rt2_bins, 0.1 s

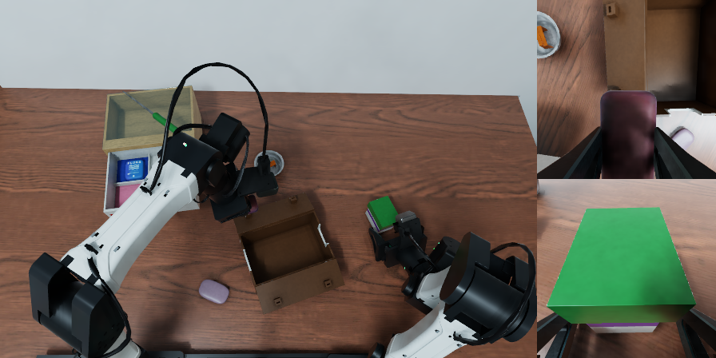R 325 -319 18, 84 32 -44, 35 -94 0, 78. L 312 35 187, 8 -26 -96, -95 -31 1, 38. Camera 18 -35 879, 46 1 -89, 2 -100 -1

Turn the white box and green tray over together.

0 128 128 128 128 128 128 36 130 136 128 128 128 126 255
